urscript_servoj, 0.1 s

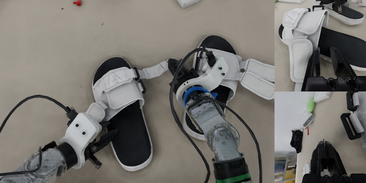R joints -40 -7 -3 18 78 19 -28, 447 -79 58, 91 23 -35, -21 -47 -86, 2. L joints -53 68 -79 -7 -68 -9 -5, 315 65 32, 56 -71 -42, -78 -62 0, 18. Camera 83 28 661, 45 -4 -89, -8 -100 0
servoj([-0.7036, -0.1135, -0.0449, 0.3075, 1.3563, 0.3361, -0.4818]) # right
rq_move(249) # right
servoj([-0.9219, 1.1861, -1.3851, -0.1279, -1.1781, -0.1529, -0.0797]) # left
rq_move(199) # left

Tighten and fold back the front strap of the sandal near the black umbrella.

servoj([-0.7071, -0.1224, -0.0573, 0.3072, 1.3592, 0.3311, -0.4897]) # right
rq_move(255) # right
servoj([-0.9050, 1.2053, -1.4161, -0.1224, -1.1769, -0.1062, -0.0603]) # left
rq_move(196) # left
